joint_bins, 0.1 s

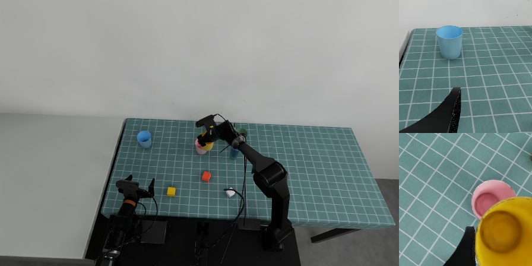R joints 36 113 -97 0 49 1, 411 -1 191, 38 27 -88, 57 -82 0, 77. L joints -5 1 0 -2 21 0, 177 283 167, 93 -11 -36, -11 -99 3, 100. Camera -184 27 1086, 57 1 -82, 6 -100 3

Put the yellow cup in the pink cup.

127 139 108 129 137 126 166 128 128 128 128 128 128 255
